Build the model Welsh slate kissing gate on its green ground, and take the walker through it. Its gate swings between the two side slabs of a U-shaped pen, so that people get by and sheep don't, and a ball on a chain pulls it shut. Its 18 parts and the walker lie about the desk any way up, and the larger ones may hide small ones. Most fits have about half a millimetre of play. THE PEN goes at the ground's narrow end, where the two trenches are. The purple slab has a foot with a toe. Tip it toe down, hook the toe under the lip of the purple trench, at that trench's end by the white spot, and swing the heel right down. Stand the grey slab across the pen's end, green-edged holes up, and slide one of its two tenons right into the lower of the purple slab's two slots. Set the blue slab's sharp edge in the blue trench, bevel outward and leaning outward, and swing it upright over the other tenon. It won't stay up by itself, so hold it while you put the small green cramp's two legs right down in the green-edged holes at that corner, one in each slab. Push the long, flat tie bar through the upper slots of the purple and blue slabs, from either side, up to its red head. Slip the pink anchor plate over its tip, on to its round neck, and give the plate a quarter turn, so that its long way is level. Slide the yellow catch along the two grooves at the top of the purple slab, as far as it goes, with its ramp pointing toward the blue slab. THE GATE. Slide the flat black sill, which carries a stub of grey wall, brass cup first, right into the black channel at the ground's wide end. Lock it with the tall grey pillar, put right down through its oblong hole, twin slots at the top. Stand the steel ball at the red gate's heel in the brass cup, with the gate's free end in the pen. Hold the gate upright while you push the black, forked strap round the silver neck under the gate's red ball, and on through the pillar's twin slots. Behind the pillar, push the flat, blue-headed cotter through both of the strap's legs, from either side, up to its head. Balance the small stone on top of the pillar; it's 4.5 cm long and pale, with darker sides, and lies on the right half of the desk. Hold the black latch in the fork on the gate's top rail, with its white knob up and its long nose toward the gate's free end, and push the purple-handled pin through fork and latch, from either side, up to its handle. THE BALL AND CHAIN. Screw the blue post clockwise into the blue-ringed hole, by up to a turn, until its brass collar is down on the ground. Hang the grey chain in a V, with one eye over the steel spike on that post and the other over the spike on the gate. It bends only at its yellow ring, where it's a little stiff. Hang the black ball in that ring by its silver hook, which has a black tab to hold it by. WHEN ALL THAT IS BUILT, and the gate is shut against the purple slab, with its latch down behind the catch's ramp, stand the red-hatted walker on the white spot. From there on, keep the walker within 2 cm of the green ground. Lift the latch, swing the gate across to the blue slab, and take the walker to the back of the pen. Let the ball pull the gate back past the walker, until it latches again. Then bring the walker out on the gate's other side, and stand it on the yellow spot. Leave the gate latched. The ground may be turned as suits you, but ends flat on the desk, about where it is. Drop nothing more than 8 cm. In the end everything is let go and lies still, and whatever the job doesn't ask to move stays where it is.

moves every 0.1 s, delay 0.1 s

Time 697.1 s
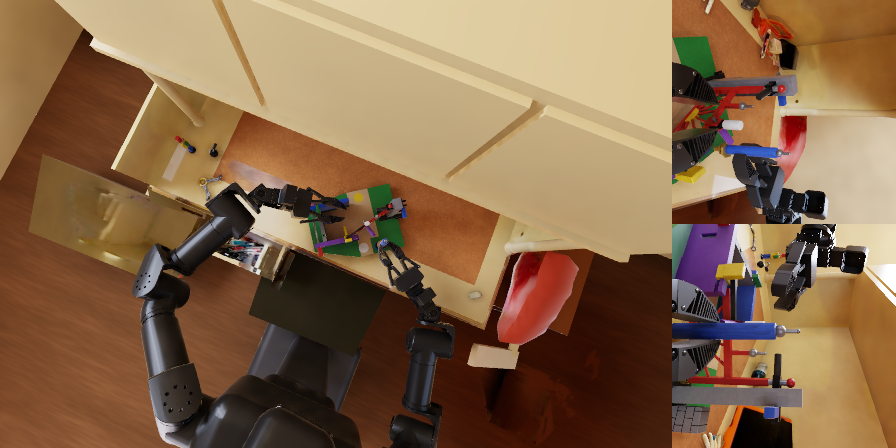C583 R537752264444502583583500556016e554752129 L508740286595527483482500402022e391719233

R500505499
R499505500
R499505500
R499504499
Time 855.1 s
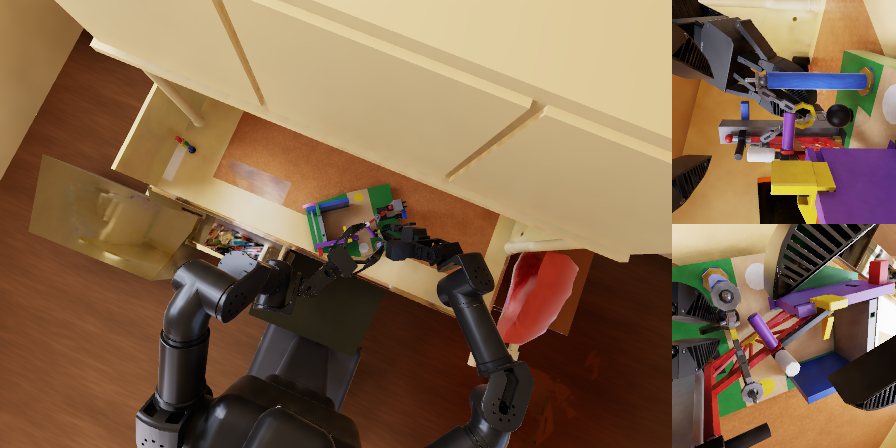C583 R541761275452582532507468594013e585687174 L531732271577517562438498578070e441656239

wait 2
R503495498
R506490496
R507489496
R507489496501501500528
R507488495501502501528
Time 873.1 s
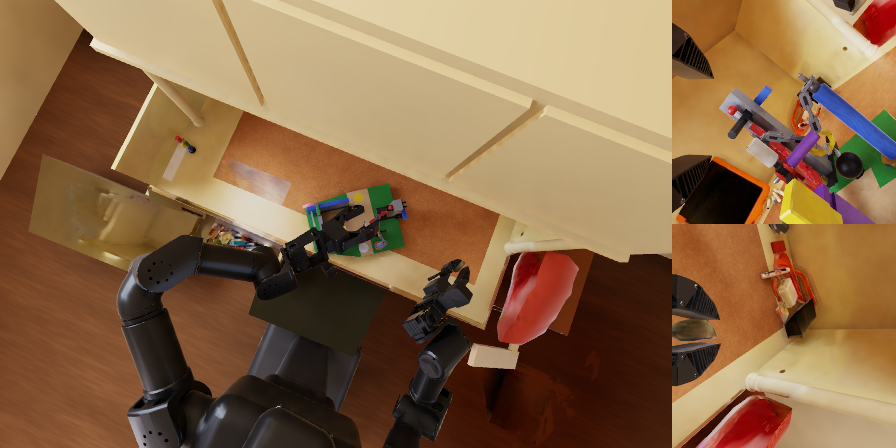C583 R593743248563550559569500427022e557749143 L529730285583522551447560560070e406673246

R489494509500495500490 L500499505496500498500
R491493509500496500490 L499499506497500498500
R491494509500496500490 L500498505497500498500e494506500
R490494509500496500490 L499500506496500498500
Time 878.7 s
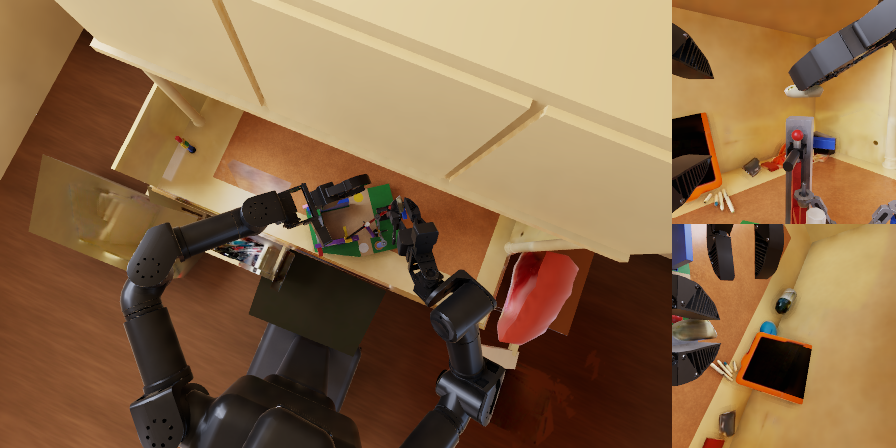C583 R545719291485550585599500517022e579715170 L526727307592514537486599496070e400687245

R500504501
R500505501
R500506500
R500505500
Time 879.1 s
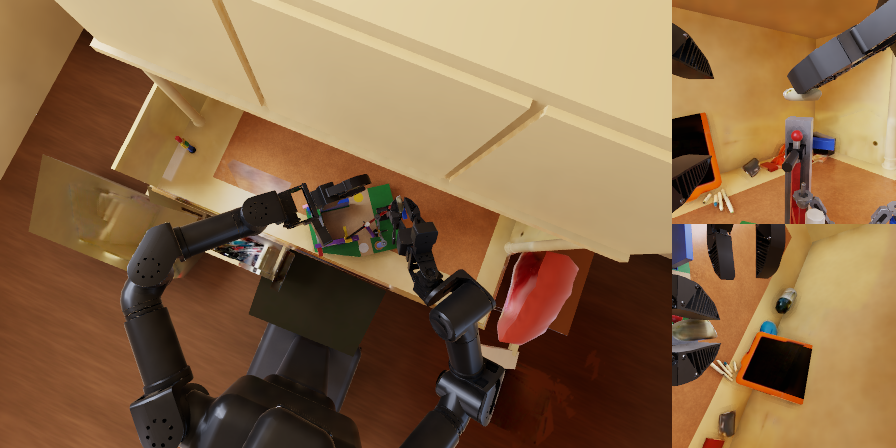C583 R545720291485550585599500517022e579715170 L526727307592514537486599496070e400687245

R500505501499499500490
R499504501
R501503501
R501503501
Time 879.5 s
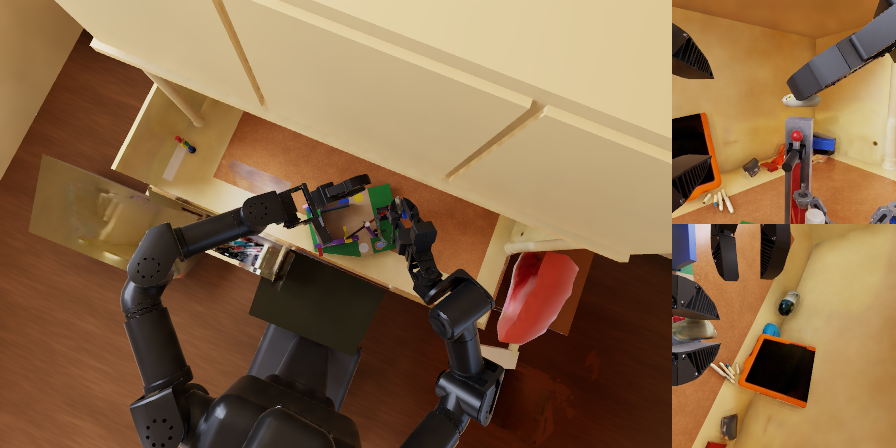C583 R544721291484551585598501518022e579715170 L526727307592514537486599496070e400687245

R501503501
R500503500
R500503500
R501502500
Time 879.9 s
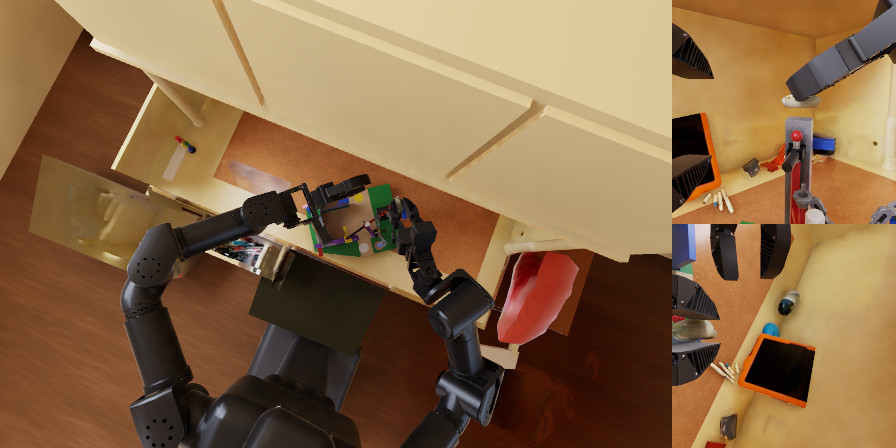C583 R544722291484550585598500518022e579715170 L526727307592514537486599496070e400687245

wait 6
R500502501
R500504501
R500505500
R500504500
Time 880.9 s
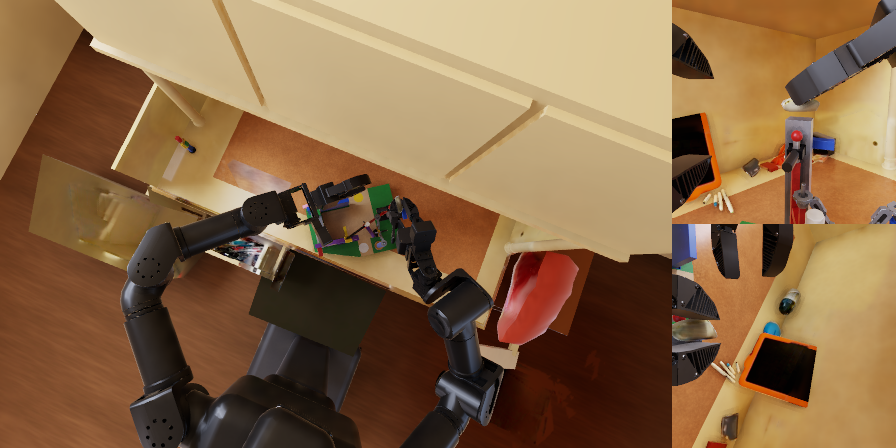C583 R545723291485551585598500518022e579716170 L526727307592514537486599496070e400687245

R500503500
R500502500
R500502500
R500502500
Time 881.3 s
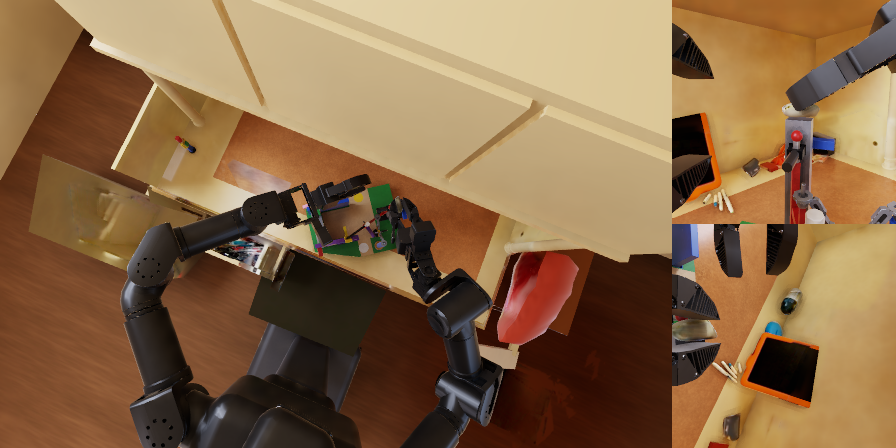C583 R545724291485551585598500518022e579716169 L526727307592514537486599496070e400687245

R500503500
R500502500
R499502500
R500502500
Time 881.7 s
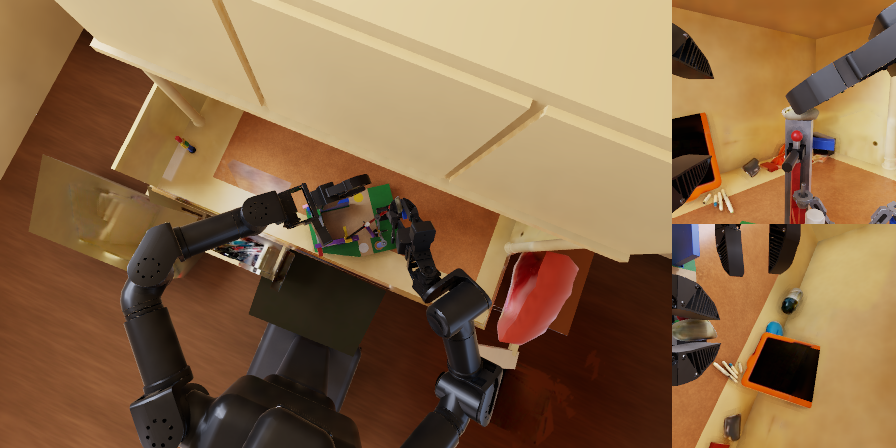C583 R545725292485551585598500517022e579717169 L526727307592514537486599496070e400687245

R500502500
R500502500
R499502500
R499502499
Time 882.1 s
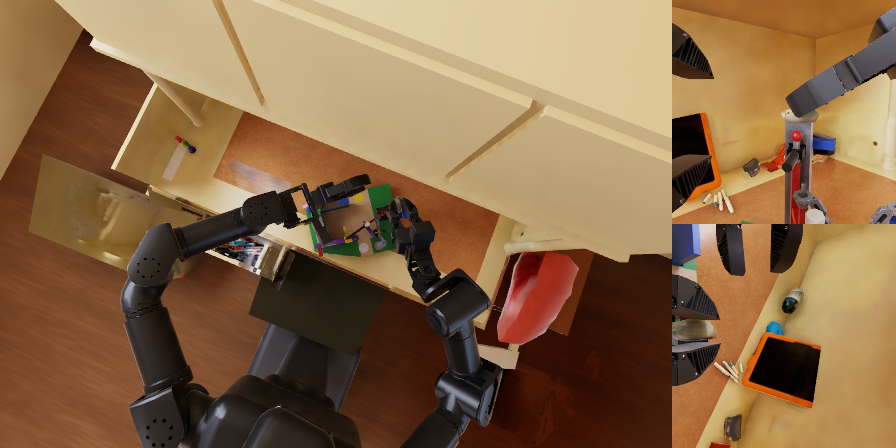C583 R545726292485551585598500517022e579717169 L526727307592514537486599496070e400687245

hold
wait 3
R500501500
R500502500
R500502500
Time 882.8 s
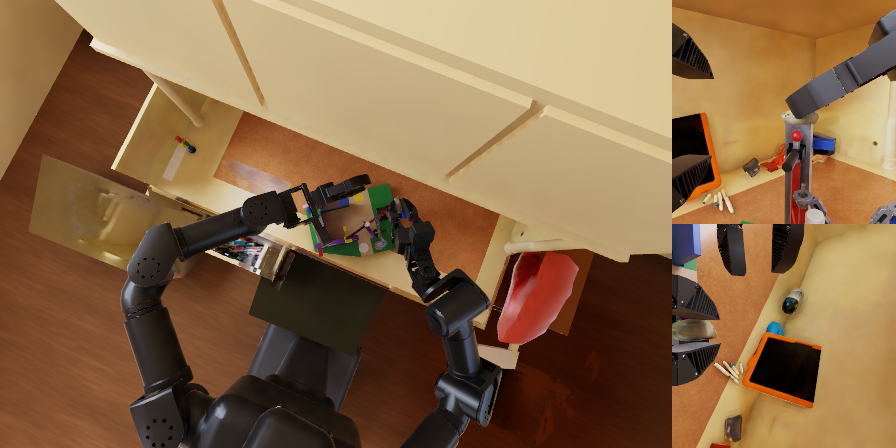C583 R545726292485550585598500517022e579717168 L526727307592514537486599496070e400687245

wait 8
R500502499
R500503499
R500503500
R500502500
R500502499
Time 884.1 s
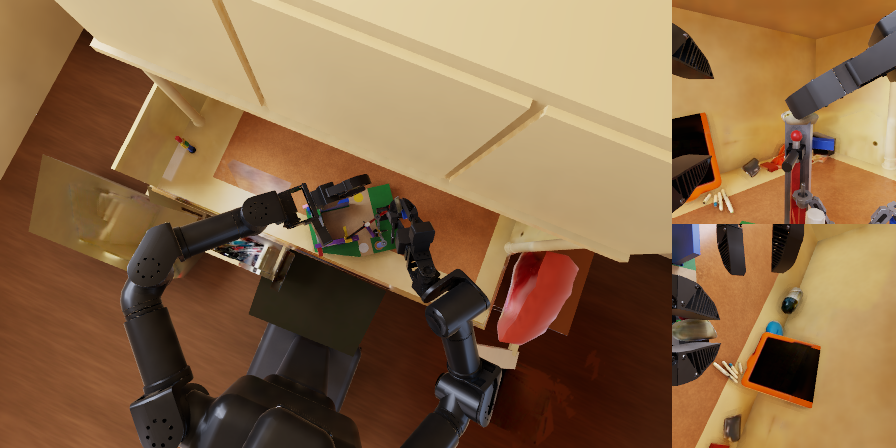C583 R545727292485550585598500518022e579717168 L526727307592514537486599496070e400687245

R500502499
R500502500
R500502500
R500502499
R500502500
R500502500
R500502500
R500502500
R500502500
R500502500
R500502500500500500514
R500502500500500500511
R500502499500500500509
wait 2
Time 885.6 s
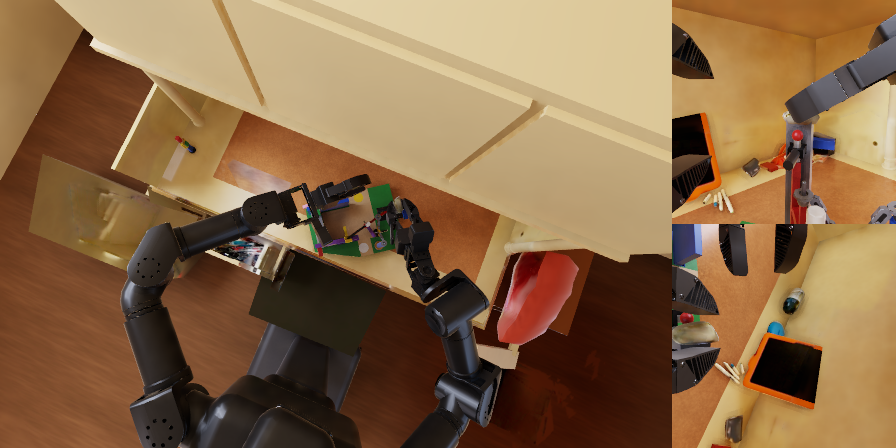C583 R545727292485550585598500518031e579718168 L526727307592514537486599496070e400687245

hold
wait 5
R501496496 L495501501497499498466
R502493490 L490502502495497496466
R501492492 L490502502497497497474
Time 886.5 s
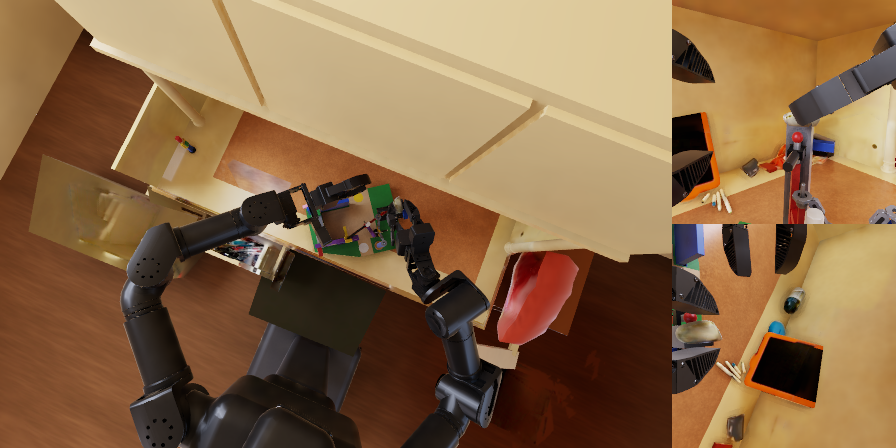C583 R545728290485551585598500517031e579718167 L525727307592513537488599493054e399687245

R500489494 L490503502496497496491
R500489493 L488502503494495494500
R501488492 L485505504493494495500
R501488494 L488504501494496496500
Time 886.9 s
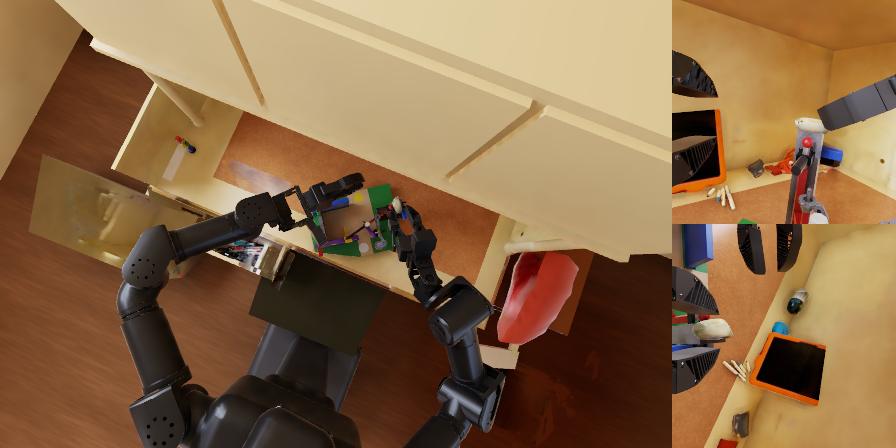C583 R546726286485551584598500518031e581718165 L520728308590510542496599486037e395689244

R500491498 L487502502495496496500
R499493500 L486503503496496496500
R499494501 L486504503496496496500
R499494501 L486504503495496496500
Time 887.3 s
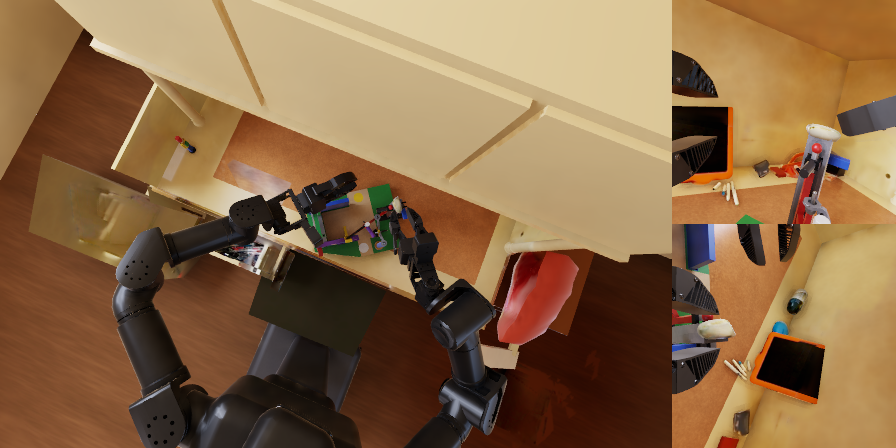C583 R546725285485551585598500517031e581718164 L515729309588507546503598479037e391691242

R499494501 L485504503495496496500e488510494
R499494501 L490502502497498497500e491509495
R499495501 L490503502497498498500
R499496501 L488502503496497497500
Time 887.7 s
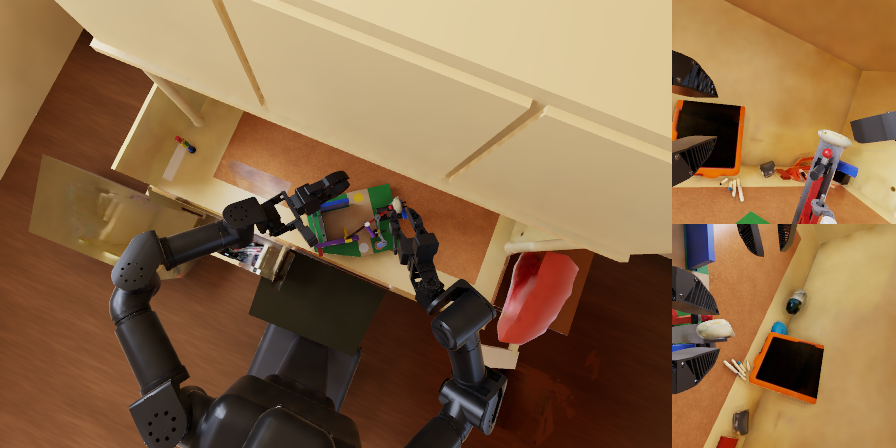C583 R546725285485551585598500518031e581718164 L510730310587506550509596473037e388694240

R499497501 L484504504496497497500
R499498501 L485504503496497497500
L485503503496497497500
L486503502497497497500
